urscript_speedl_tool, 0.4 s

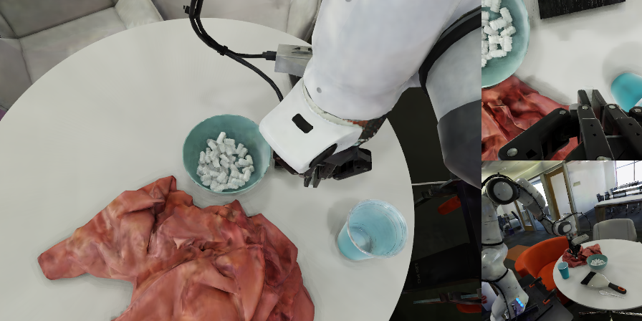R 109 452 196, 2 100 0, 99 -2 -16, 9. Camera 606, 0 89 45, 100 0 0

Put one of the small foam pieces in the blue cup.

speedl(in_tool([-0.043, 0.131, 0.003, 0.00, 0.00, 0.31]), a=5)
rq_move(255)
